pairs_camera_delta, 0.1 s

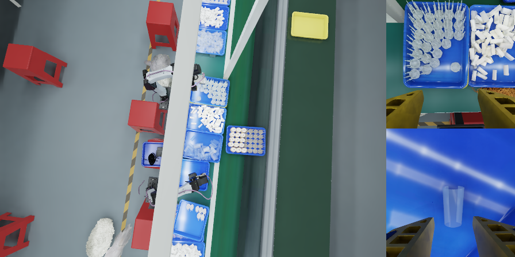R 4 407 1358, -2 11 99, 31 94 -10, 42. L 24 -319 1203, 44 17 88, -11 98 -14, 60. Camera 1453, 0 -11 -99

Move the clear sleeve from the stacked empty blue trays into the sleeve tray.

R: position x=+0 y=+0 z=+6 rotation rx=+0.0 ry=+0.7 rz=+0.6 grip=+1 | L: position x=+0 y=+0 z=+0 grip=+1
